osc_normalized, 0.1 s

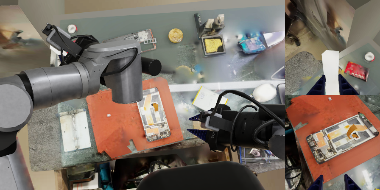R 269 -119 91, 26 73 -63, 94 -33 1, 28. L 489 196 190, 48 59 -65, 78 -63 1, 19. Camera 144 34 1090, 22 -3 -97, -14 -99 0

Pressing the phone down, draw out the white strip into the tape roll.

[0.000, 0.000, 0.000, 0.000, 0.000, 0.000, 0.47, 0.000, 0.000, 0.000, 0.000, 0.000, 0.000, 1.00]
